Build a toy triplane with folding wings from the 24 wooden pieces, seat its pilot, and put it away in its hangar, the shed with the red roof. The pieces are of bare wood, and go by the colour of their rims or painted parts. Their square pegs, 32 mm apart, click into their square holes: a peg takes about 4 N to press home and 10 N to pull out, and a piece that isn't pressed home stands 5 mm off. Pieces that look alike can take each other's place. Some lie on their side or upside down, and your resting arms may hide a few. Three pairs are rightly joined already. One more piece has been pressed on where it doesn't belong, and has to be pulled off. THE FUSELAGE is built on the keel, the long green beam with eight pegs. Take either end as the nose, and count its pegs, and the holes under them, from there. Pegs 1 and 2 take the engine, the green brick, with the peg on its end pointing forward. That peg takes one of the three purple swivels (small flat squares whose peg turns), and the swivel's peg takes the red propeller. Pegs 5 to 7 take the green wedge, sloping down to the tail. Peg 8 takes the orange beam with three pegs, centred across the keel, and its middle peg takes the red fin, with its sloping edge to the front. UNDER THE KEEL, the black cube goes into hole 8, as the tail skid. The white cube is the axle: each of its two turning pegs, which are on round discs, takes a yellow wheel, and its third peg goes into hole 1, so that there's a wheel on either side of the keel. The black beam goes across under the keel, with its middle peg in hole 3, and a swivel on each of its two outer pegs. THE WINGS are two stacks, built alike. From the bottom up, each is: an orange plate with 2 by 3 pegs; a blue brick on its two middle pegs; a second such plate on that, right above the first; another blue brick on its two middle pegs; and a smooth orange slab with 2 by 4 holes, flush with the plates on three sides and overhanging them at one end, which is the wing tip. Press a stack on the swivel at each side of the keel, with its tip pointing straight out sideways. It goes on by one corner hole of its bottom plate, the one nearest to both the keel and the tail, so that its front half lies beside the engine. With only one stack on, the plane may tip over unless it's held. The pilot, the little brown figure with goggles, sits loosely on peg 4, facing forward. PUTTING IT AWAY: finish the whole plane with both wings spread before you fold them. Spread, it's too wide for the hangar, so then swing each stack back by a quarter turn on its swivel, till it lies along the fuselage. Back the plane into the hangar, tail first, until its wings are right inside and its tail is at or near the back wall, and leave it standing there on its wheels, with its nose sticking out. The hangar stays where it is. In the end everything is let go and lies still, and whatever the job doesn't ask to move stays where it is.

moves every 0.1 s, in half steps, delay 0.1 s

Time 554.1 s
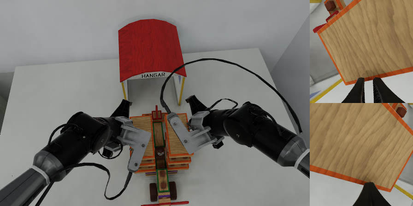C559 R523654323469586541450449570000 L478653321521586546464551421021

R523464488493524511500 L504424476502508504518
R532482487488532515500 L517444454505518511506
R535494488488536517500 L526460440508526517500
R540504486486540517500 L531480431512534523500
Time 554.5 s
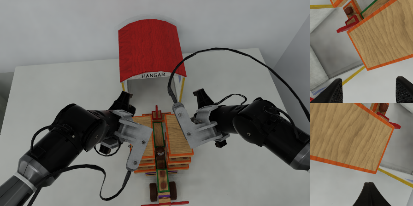C559 R525646322468584544463446576000 L480641317523585548461553425048

R540510484484542518500 L532494429513534528500
R540510486484542518500 L530514429511536531500
R540512486486542519500 L529526433511536533500
R538512486486540519500 L526536440510534535500
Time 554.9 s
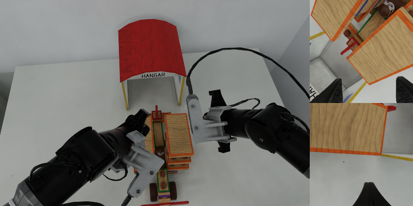C559 R530645320468583545488449585000 L487637306524584550441553439048

R536514486488540521500 L524542446512534535500
R535512488488540521500 L519548452512532537500
R533512489488542521500 L517554457512530539500
R533512489488542523500 L514560465512528543500
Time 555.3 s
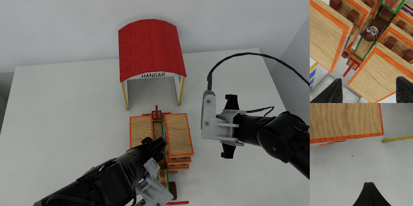C559 R536646317469582547513454588000 L493641296522583551423547456048

R531514489488542523500 L511568471513528548500
R531514489490540523500 L508576477513528550500
R529516489490540523500 L508576481515526552500
R529516491490540523500 L507578489517524552500
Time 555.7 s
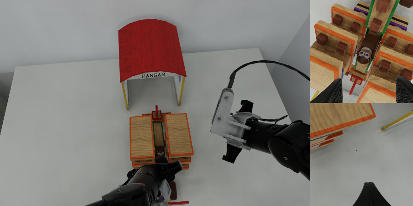C559 R540646314469581550539463584000 L498649290516584552410534472048

R529516491490540523500 L507576493519524552500
R527516491490538521500 L504576498519522552500
R523518492490534519500 L502568502517518548500
R521516496492528515500 L495558506517514544500
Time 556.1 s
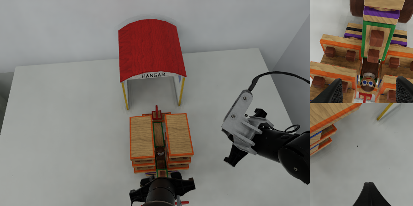C559 R544647312469579553561473575000 L503660287507583556402517487049

R523518496492530517500 L487534509515510532500
R525518495492534519500 L483514512514504524500
R518518498493526513500 L476504514510502519500
R516516498493524513500 L477504512510500519500
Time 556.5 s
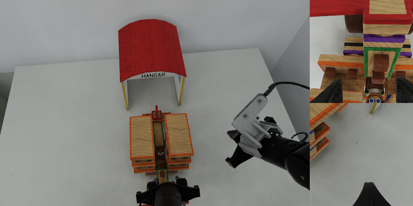C559 R547647310470578555575484564000 L505666287503582557401509492049

R518516500493522511500 L477502512510500519500
R518518498493524513500 L477502512510500519500
R516518498492524515500 L479500510508500515500
R516518498492526515500 L483500506505500511500
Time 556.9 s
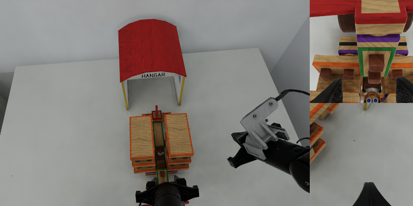C559 R549648308471577557583491555000 L504666288500580559400505493049

R516518498492526515500 L489500505503500506500
R512518499495518512500 L492502501
R508516503496510504500 L494502499
R503514506 L496504500
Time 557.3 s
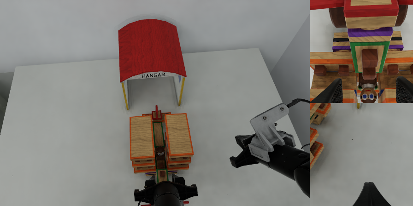C559 R551649307471576559590500544000 L503666288497579561400502493049

R501512506 L496502500
R501512506
R501512506
R501512506
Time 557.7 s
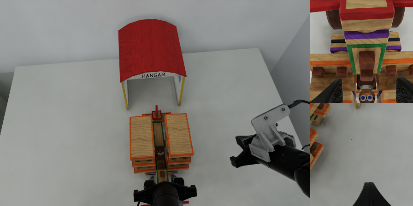C559 R551649307471575559590501543000 L502666288497579561400502493049

R501512506
R502510504
R502506502
hold
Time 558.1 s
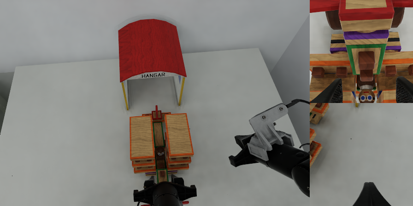C559 R551650307472576558590501543000 L502666288497579561400501493049

hold
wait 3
L501516512
L501528524
L503532526
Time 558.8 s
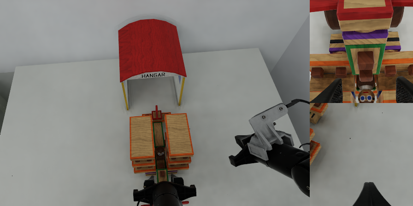C559 R552650307472576558590500543000 L502667289496579561400501493049

L503532524
L504528521
L504526519
L503522514
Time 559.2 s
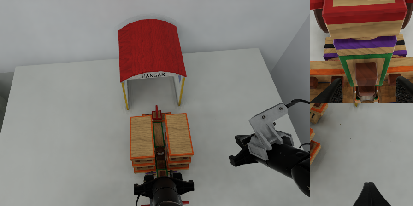C559 R552650307472576558590500543000 L502672293496579561400500494049

L503520512
L503514508
L503514508
L501514510
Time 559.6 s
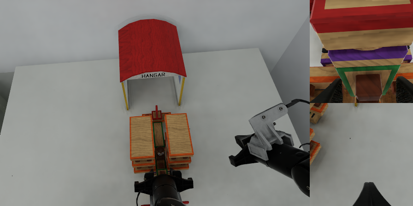C559 R552650307472576558590500543000 L502674295496579561400500494049

L501514510
L501510506
L502506502
L502504502
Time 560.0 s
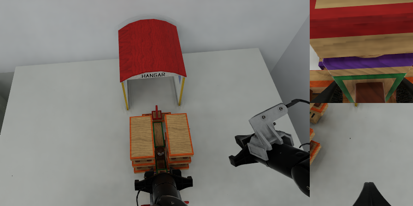C559 R552650307472576558590500543000 L502676296497579561400500494049

L502504500
hold
hold
hold
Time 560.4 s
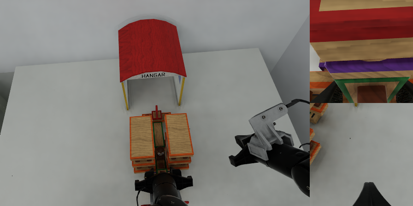C559 R552650307472576558590500543000 L502676296497579561400501493049

L500500500500500500460
L500500500500500502460
L500500500500500500465
L500500500500500502469
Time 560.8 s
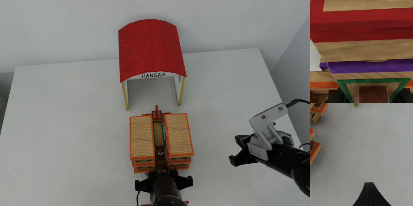C559 R552650307472576558590500543000 L502676296497579561400502493031

L500500500500500502469
L500500500500500502469
hold
hold
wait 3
